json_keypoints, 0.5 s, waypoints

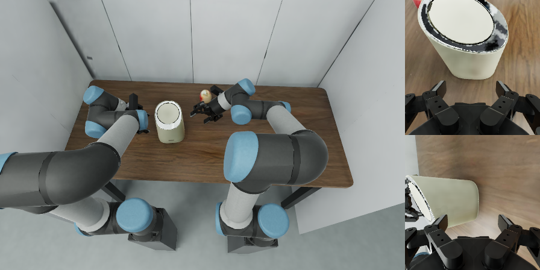R 461 41 102, -9 70 -71, 9 -71 -70, 85. L 427 282 93, 10 -56 -82, -98 -18 0, 85. Camera -151 9 1010, 50 1 -87, 4 -100 1
{"right": {"points": [471.4, -42.6, 187.0, 456.0, 78.1, 138.6, 465.4, 4.2, 64.8]}, "left": {"points": [414.8, 350.1, 191.8, 375.5, 273.1, 93.4, 478.8, 291.8, 93.6]}}

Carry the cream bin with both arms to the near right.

{"right": {"points": [469.3, -23.3, 168.5, 453.7, 97.4, 120.3, 462.8, 23.5, 46.4]}, "left": {"points": [415.8, 335.0, 174.4, 376.4, 257.8, 76.2, 479.6, 276.7, 76.0]}}
